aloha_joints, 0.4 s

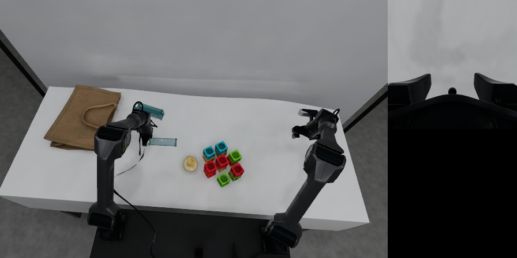R joints -29 129 -97 7 54 -25, 442 -483 133, 17 -1 -99, 5 100 0, 69. L joints -8 133 -82 5 40 -103, 427 255 39, 7 4 -100, -100 -2 -8, 6. Camera -121 2 1101, 50 2 -86, 7 -100 2
[-0.135, 2.323, -1.440, 0.086, 0.706, -1.792, 0.06, -0.507, 2.247, -1.690, 0.116, 0.934, -0.440, 0.69]

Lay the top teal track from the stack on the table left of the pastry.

[-0.142, 2.349, -1.429, 0.106, 0.697, -1.813, 0.00, -0.507, 2.247, -1.690, 0.116, 0.934, -0.440, 0.70]
